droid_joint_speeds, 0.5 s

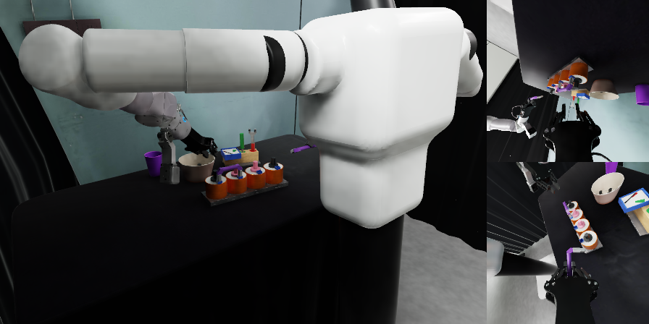R joints 34 65 -43 -95 45 38 68, 352 -170 157, -10 75 -66, 87 -26 -43, 11. L joints -105 70 123 -109 99 -23 22, 403 165 174, 30 -67 -68, 78 58 -22, 26. Camera -438 532 525, 80 -46 -39, -50 -87 -1

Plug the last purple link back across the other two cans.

[0.50, -0.37, -0.29, 0.27, 0.12, 0.58, -0.14, 1.00, 0.10, -0.01, -0.04, -0.04, -0.39, 0.02, -0.19, 0.62]
